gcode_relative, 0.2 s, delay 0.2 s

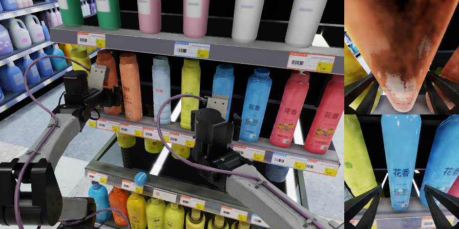R 290 -104 372, 100 -4 -2, -4 -100 3, 84. L 344 288 372, 99 1 -14, 1 -100 -1, 84. Camera -325 -160 765, 80 26 -55, 31 -95 0

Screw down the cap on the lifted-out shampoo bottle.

T1 G91 G1 X8.9 Y-0.4 Z-6.3 A-0.7 B0.7 C-0.3 S84.8
T2 G91 G1 X-28.9 Y-2.4 Z2.3 A-0.4 B0.2 C-0.5 S84.6
